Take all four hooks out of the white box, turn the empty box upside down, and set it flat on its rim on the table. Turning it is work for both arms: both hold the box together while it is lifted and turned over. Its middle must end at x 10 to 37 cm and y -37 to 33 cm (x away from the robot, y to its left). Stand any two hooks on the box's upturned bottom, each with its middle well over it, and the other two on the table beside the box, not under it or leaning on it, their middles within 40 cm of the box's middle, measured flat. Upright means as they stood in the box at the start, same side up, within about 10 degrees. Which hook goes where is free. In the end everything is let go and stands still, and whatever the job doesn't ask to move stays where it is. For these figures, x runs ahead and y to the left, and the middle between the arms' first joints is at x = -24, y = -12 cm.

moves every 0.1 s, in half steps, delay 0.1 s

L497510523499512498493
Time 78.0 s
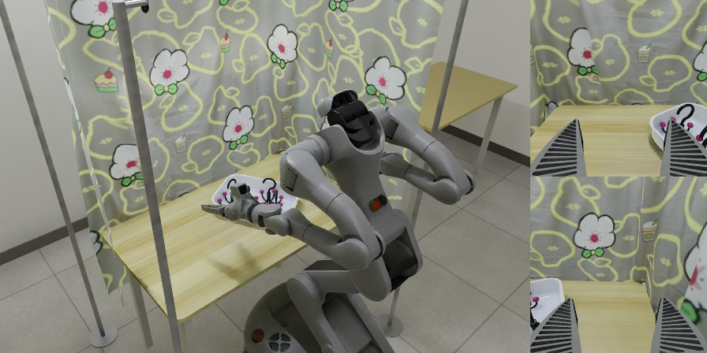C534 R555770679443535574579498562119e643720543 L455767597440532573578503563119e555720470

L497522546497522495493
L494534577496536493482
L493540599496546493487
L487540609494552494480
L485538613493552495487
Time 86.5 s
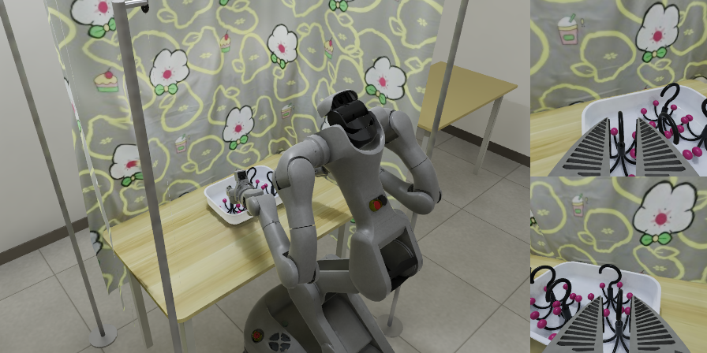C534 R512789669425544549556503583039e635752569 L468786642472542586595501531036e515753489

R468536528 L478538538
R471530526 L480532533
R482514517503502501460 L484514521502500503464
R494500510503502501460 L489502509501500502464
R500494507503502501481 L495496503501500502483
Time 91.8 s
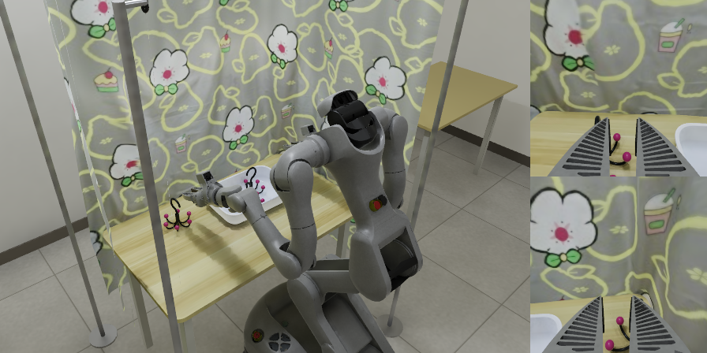C534 R524782716449542575583502556044e605764584 L429781630445542572580502560039e517760500

R430504416499478498512 L620496532500542500508
R427502415499476498516 L623496533500544500511
R427500418501476497512 L623496533500544500508
R429502418501478497517 L623496533499544503510
R428502417501478497512 L626496533501544502507
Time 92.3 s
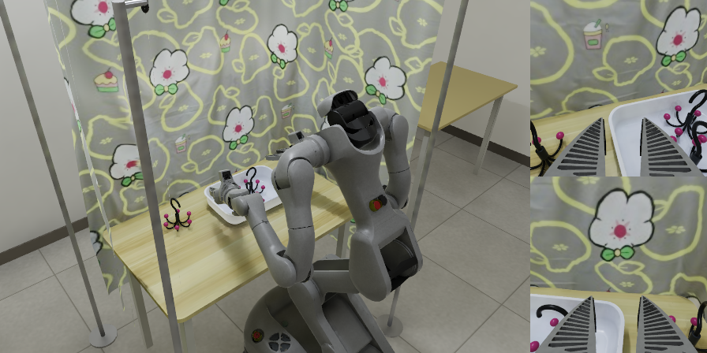C534 R505782694434543562569502572070e611763581 L459780638475542587596502527054e511752488

R431502422501478497515 L621496534500542500510
R435500429502480499511 L616498532500542500507
R451500448502484499510 L586496524500532500507
R464498463502488499506 L561496518500522500500
R481498483 L531496510500512500500
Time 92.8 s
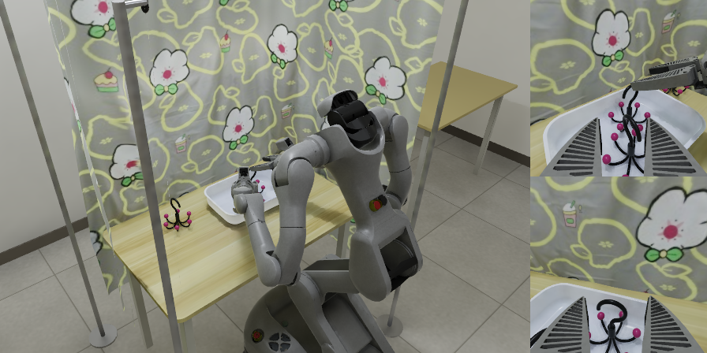C534 R490782678425543551557502582088e613763582 L484780645502542591600502497065e502749486

R494502494 L511498503
hold
L501496502
hold
hold
hold
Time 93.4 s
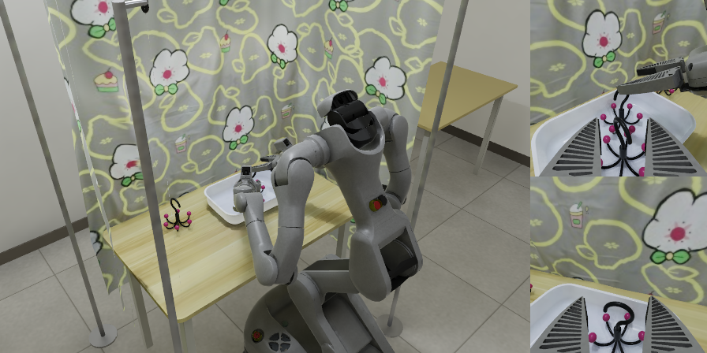C534 R490782677425543551556501583089e613764583 L486780645504542591600502495066e500749487

hold
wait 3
R489518509 L501518513
R477536516 L501536530
R465544523 L495546542
R461548525 L490546547
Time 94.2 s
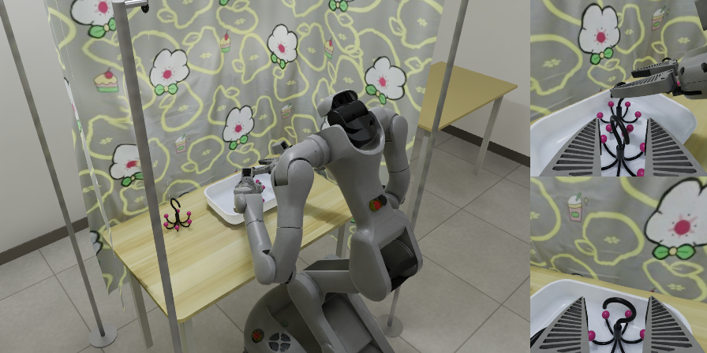C534 R486789679426544550556501583089e611764584 L487786650505542590600501494066e499750490

R465544523 L491540544
R468536521 L493534539
R482516513499502503460 L492518523502498503460
R492500507499502503460 L494502510501498502460
R498494504499500503460 L498496504501500502460
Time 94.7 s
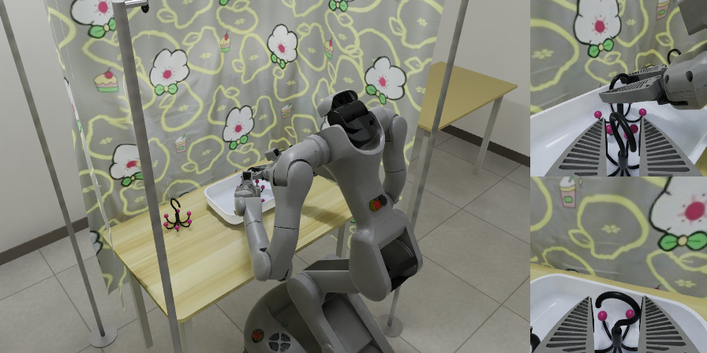C534 R481797682426544551557501582064e607765587 L486793656504542591600502495021e496754496

R498494504501500502460 L499498503500500500479
R499494503501500502460 L501498502500500500488
R499494503501500502460 L501500502500500500490
L501500502500500500490
L501500502500500500490
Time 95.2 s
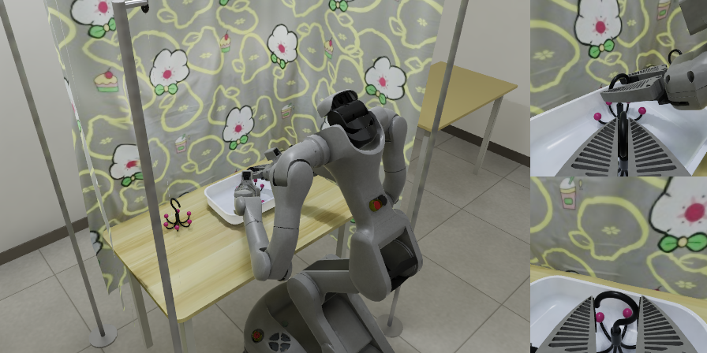C534 R480797682425543551556501583064e607765587 L486793657504542591600502495010e496754497

hold
hold
R500472500 L500472500
R500444500 L499444498
R500414500 L498408501
R496394498 L499390503
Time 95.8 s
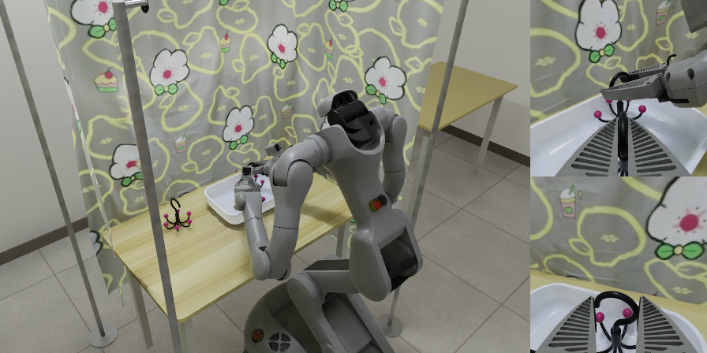C534 R481787683425543551557501582064e605765589 L486784656504543590600502495010e495754498

R496404498 L499402503
R497424499 L499422503
R497462499 L501458502
R497486499 L499480503
L500496500
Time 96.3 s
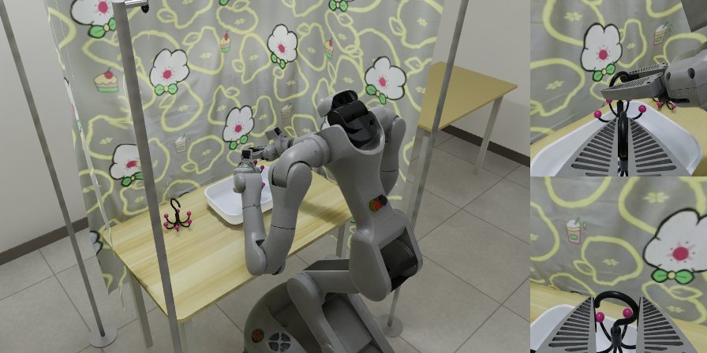C534 R480772683425543551557501582064e598766594 L485769657503542591600502495010e492756503

R498502497
R498502497
R500502496
hold
hold
hold
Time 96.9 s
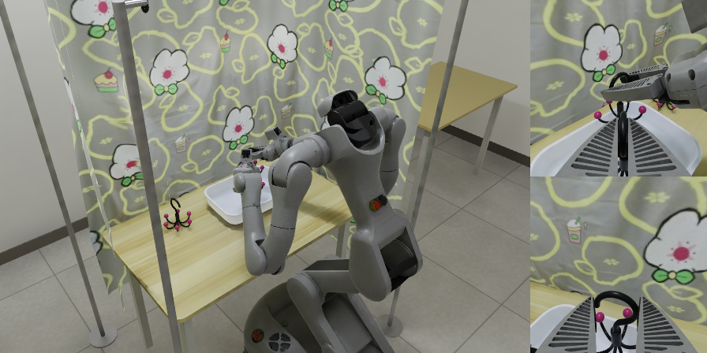C534 R480772683425543551557501582064e600766592 L485769657504542591600502495010e494756501

R526502506500506500490 L482498481500490500491
R552500514500510500490 L463498461500482500490
R591502526500516500490 L439504431500470500490
R617502534500522500490 L422508414500462500491
R629504534499524498490 L419508404499458498491
R629504531499524498490 L418508402499456498491
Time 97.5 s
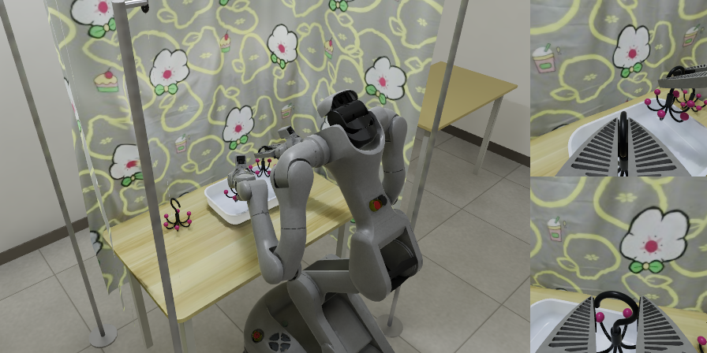C534 R502772688433543560567501574064e607764584 L469768641480541589598503521010e509754491

R629504531500524500490 L415506401499456498491
R631504530500524500490 L414506400499456498490
R630504529500522500490 L413506398499456498491e584474474
R623502525498522501490 L414504400500456500491e577478485
R623508525498522501490 L415510401500458500491
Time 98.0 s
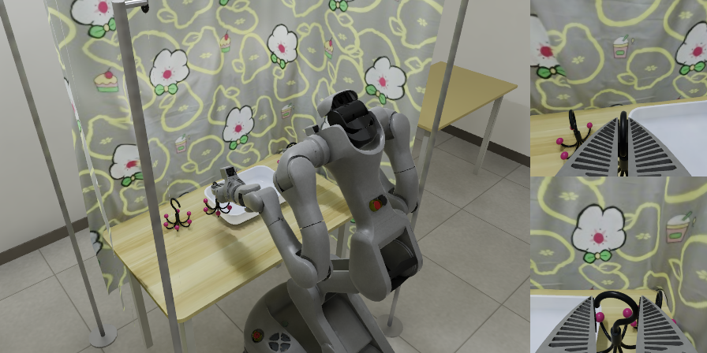C534 R534772697447543573581501558064e617757569 L448768617449542575583502556010e530749484

R623512525500522500490 L411514399500456500491
R597554520500516500490 L430556420499466498491
R567592512498512501490 L451596443499476498491
R536606502498506501490 L477610469499488498491
R516596500e533486493 L495602487
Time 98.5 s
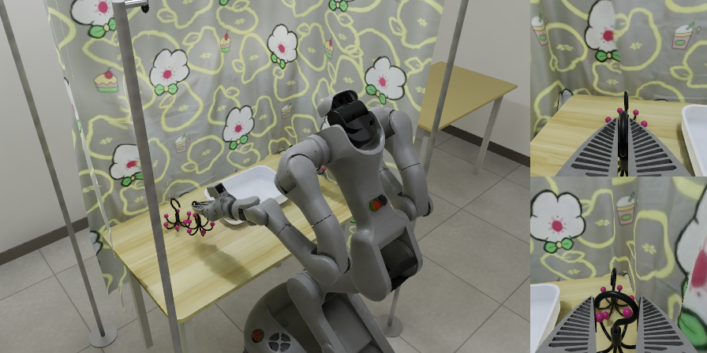C534 R554787702456543579588501548063e620749558 L432782601432541561567502574010e543746484

R507568500e536496507 L501574495
R508544502 L502550499
R504520502502502499524 L502526499498500501523
R504508502500502500524 L501514502498500501523
R501500502500500500522e518500508 L501504502498500501519
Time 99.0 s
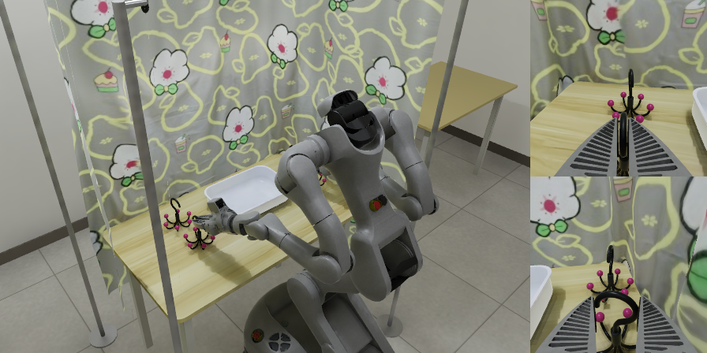C534 R555797701457543579588502548081e624748557 L432793600432541560566502575029e544745483

R504500502e518500508 L500504500
R505502501
R507502500
R506502503
R504500502
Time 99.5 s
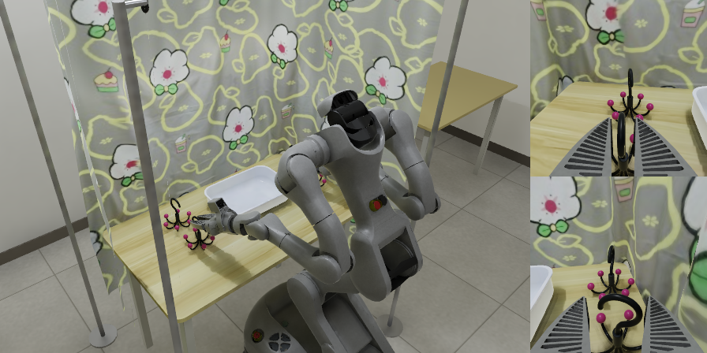C534 R555797702456543579588501548085e626748558 L432793600431541560566502575031e544745483

hold
hold
hold
R505478493 L508480493
R510458485 L515458486
R494436478500498500496 L526436508501504497500
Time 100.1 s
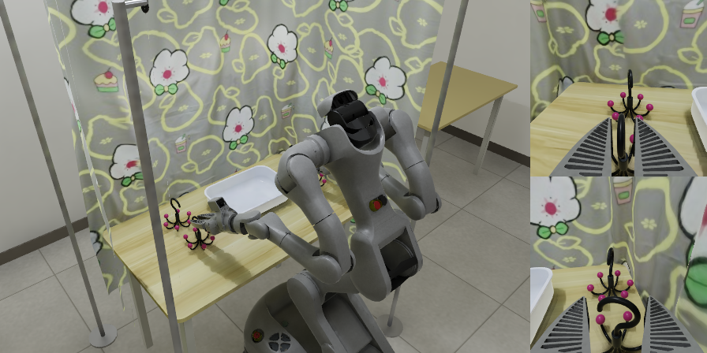C534 R556793701456543579588501548085e626748558 L434790600431541560567503574031e543746484

R475426473498496501500 L530430531502506496500
R429450481495492503486e496526528 L525452575504510495505
R396482496495492503489e473552557 L518480610504514495505
R376490505496488505484 L512488625504514495506
R376490510498488504490 L511490626504514495500
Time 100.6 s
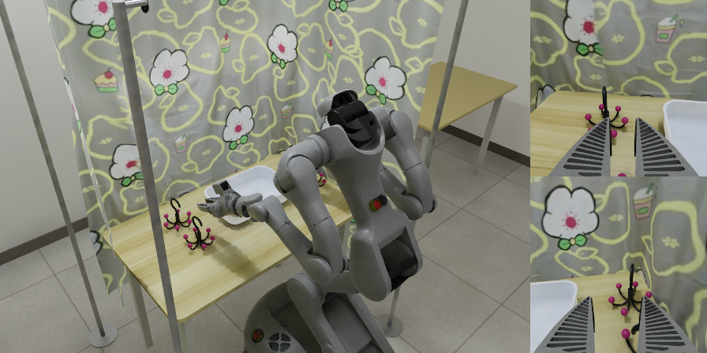C534 R538784697451545574585506553064e622753564 L440782619439544566573498568036e535753492

R379492510498490504485 L507490623502514496505
R377494511496490505490 L507490623502514496500
R401526509489492497489 L505522604495512491500
R423556508485494490495 L503554581490508487500
R457558506488498491500 L502558547488504488500
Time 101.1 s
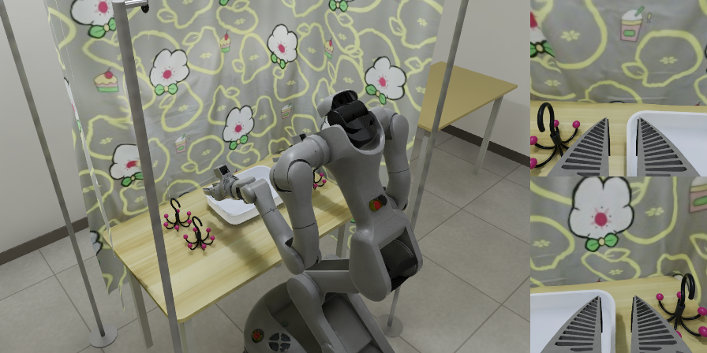C534 R512790697446552566580509559042e607762578 L443788645450550571580495560039e520765512

R482546506491500492500 L502550520490502490500
R497526502495500496500 L501526506494502494500
R498506501 L502508503
hold
hold
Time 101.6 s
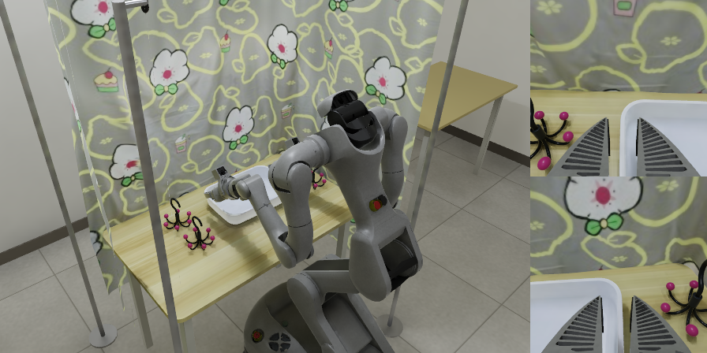C534 R510796698448557564581509558042e601763583 L443794647453556568580495560039e516766520

hold
hold
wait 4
R492526507495498496494 L497526506496498498496
R487554514491498492494 L494554513492498493500
R488564519488500488491 L489560518489498493492
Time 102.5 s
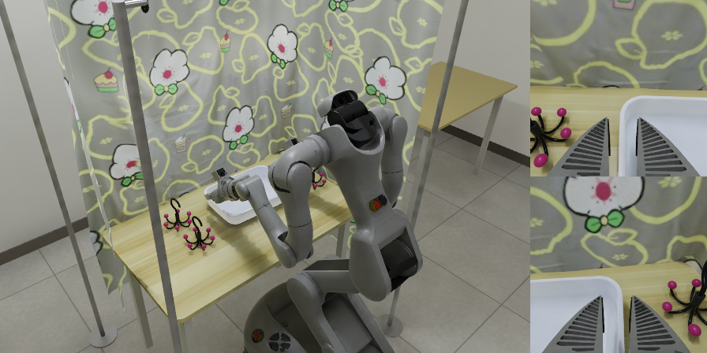C534 R509802699449560562581508559036e599764585 L443800648454559567580494560036e515766521

R484560516490500490494 L487556517489498493495
R492534514494500494467 L491532512493498495467
R499512510498500497471 L492510507497500499470
R497502502498500501490 L499500505500500500490
R497502499498500501491 L500498504500500500491
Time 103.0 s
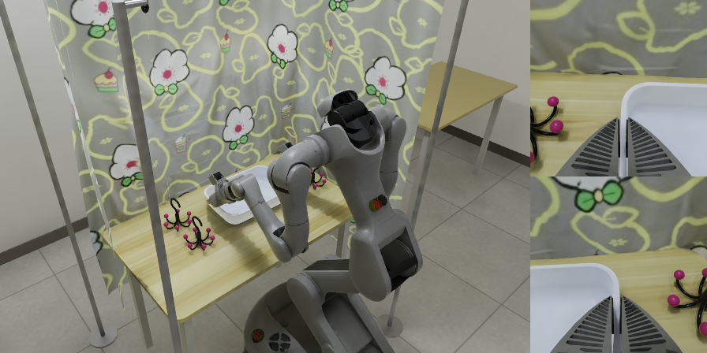C534 R507809701452565559581507558010e595765590 L441807650456564563579494561009e512767527

R499502498500500500491 L502498503500500500491
L501498502500500500491
hold
R499490498 L501488502502500503509
R499480498 L499478503505500504500
R494454501509498508491 L496452505508500507500
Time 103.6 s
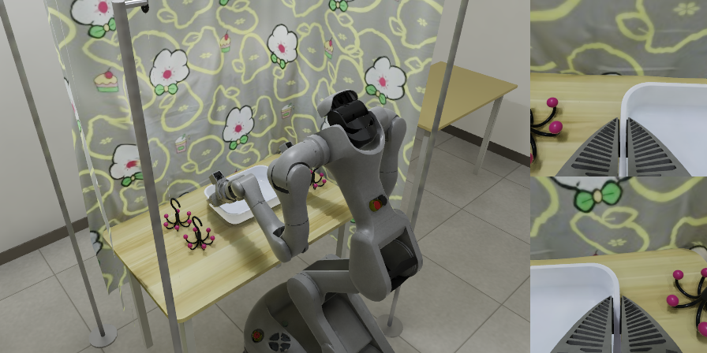C534 R508808702452565559581507558010e596764588 L441806651455563564579495561010e513767526

R490434506516498516491 L494434506512500509500
R488420507526498522491 L494420506514500513500
R486410508534500527491 L492414507517500513500
R489406509540498532491 L493410508517502513500
R489404509544498537491 L494410510515502514500
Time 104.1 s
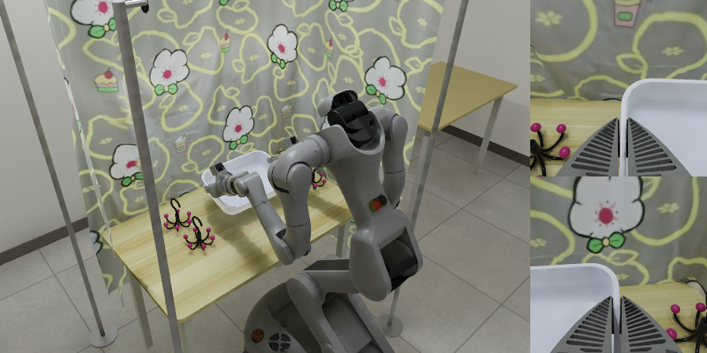C534 R504787705441537571579509561010e606763582 L439787652450550571580495560010e514767523

R491414508547498537491 L493418508514502513500
R490426506546498536491 L493426508513502514500
R494454501530498524491 L496456505507502508500
R494466501530500524491 L496472505503500505500
R490462503539498531491 L492474507503500505500
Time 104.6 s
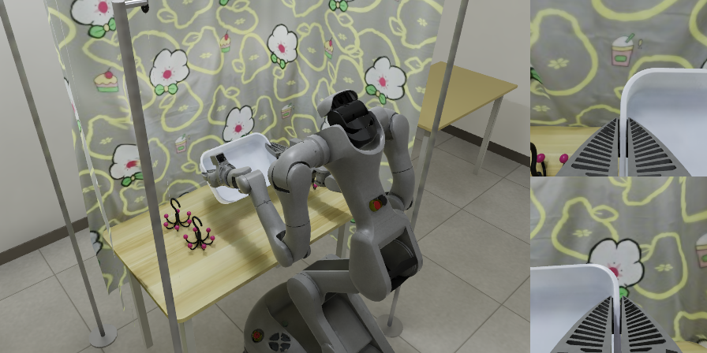C534 R502772708436496577576509564010e612762580 L438773654447540575581496559010e513766521

R489466504540498532491 L492480507e484498496
R489472504538498529491 L492488507500502504500e481498495
R489478504528498521509 L493492504500502504490
R490480503518498515500 L495494503
R491486501506498503500 L497494502505500504491
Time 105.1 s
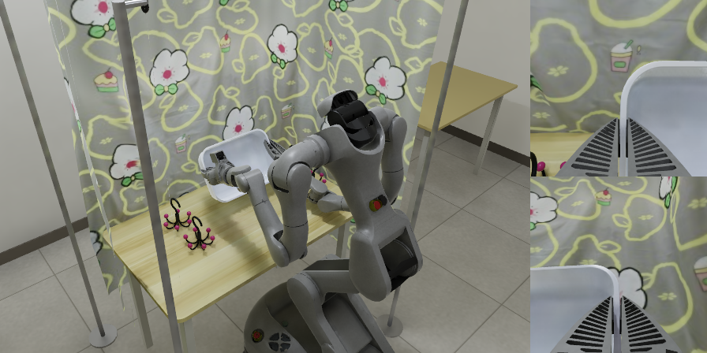C534 R501769709440464571574508567010e604766590 L437771655447539575581498558009e511766519

R493490500497498495500 L497494502508500507491
R494502497486498485500 L497494499515500514491
R496512498481498479500 L500494500523500519491
R501516497474498471500 L503494501527500523491
R501518497469498467500 L505494501532502528491
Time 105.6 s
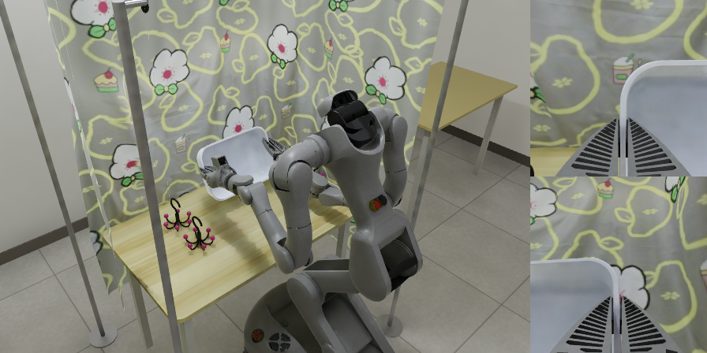C534 R499768709435480574574506567010e609765586 L435769656442519579581499559009e515764511

R502520496468498465500 L506492499536502530491
R502520496467498464500 L508490498536502530491
R505516497467498464500 L508488498536502530491
R505512497468498465500 L507484500536502530491
R504504500473500469500 L505480501532502528491
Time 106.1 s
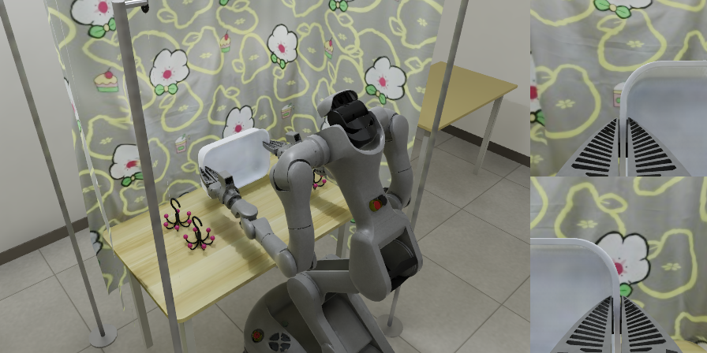C534 R500773708434522572574502567010e611764584 L436768654443480580581502559009e515764510

R501500502476500475500 L504478502530500524491
R499496503484500484490 L503480501522500517509
R499492503491500489490 L501480502516500512500
R498494501499500498491 L501484502505500504500
R498494501507500505491 L501488502497500499500
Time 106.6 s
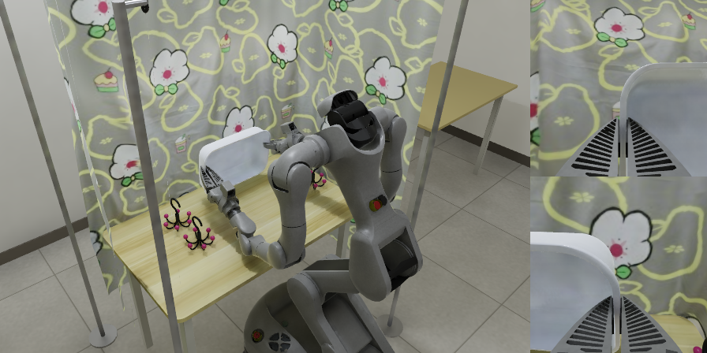C534 R501773708438539568574501567010e604766591 L436766655446462575581503559010e509766519

R498494501517500513491 L503496501490500494500
R499494498522500517491 L503504501483500491500
R500496496527500523491 L502508499477500488500
R500494496531500526491 L503510498473500486500
R500492496535498528491 L502510496472498484500
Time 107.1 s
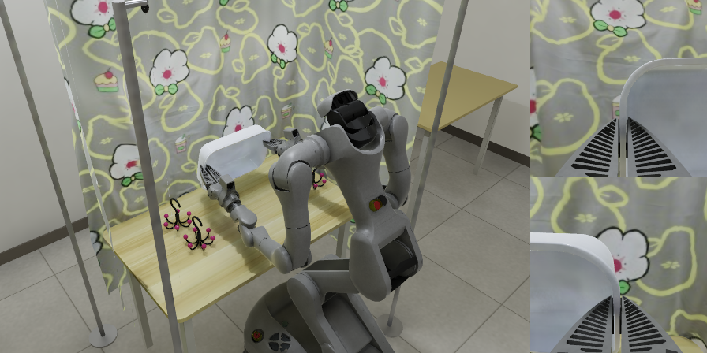C534 R500771709434513574575500566010e612764585 L436766656443479579581505559009e514764512

R500490496536498530491 L502508496471498482500
R501486495536498530491 L502508496471498482500
R500482496536500530491 L502508496472498484500
R498480497532500528491 L501506495478498485500
R496478498528500525491 L500504496481498488500
